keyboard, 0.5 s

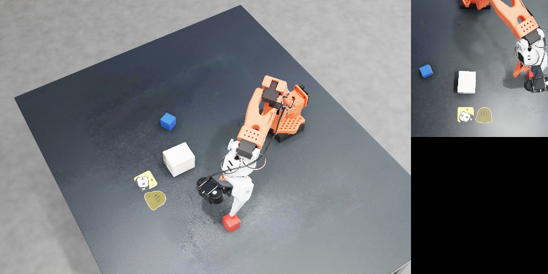R 48 987 525, -19 90 -39, 56 -23 -80, 55. Camera 1049, 0 81 59, 100 0 0

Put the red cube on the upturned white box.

> d13 f2 s11 i1 q1 l2 x1
